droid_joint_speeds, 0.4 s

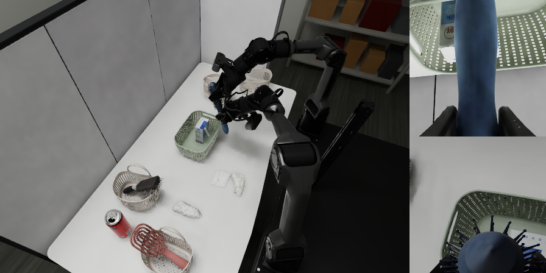R joints 42 95 -94 -15 53 33, 374 -52 304, 61 28 -74, 24 -96 -17, 40. L joints -59 110 -93 44 56 109, 338 -46 214, 67 -7 -74, 15 99 4, 23. Camera 137 558 897, 25 -56 -79, -91 -41 0

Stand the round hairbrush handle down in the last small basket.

[0.00, 0.00, 0.00, 0.00, 0.00, 0.00, 1.00, 0.01, 0.00, 0.00, 0.00, 0.00, 0.00, 0.50]
